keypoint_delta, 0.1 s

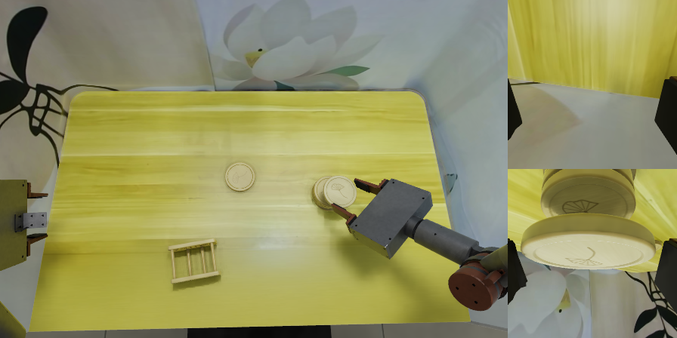R 234 677 161, -54 65 54, -70 0 -71, 72. L -407 626 106, -1 96 29, 2 29 -96, 72. Camera 771, 3 95 31, 100 -3 0

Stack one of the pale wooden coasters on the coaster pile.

R498504503490500491507499507 L500500500500500500500499500
